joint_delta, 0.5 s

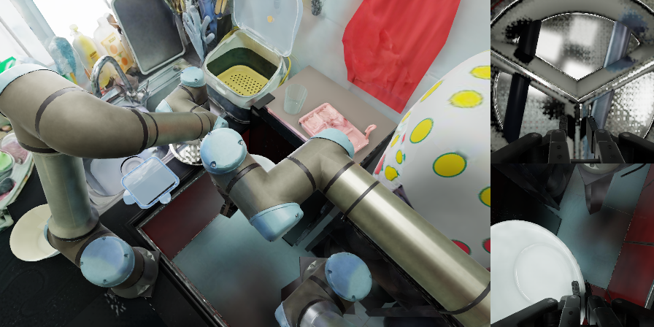R joints 133 -117 119 -95 -98 -23, 161 -22 281, 11 -7 -99, -91 39 -13, 6. L joints 61 -66 111 -135 -91 -1, 542 149 21, 0 0 -100, 47 88 0, 24. Camera -107 -45 970, 48 2 -88, 6 -100 1

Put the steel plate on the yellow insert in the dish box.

R500500500500500500494 L500483494523500500476
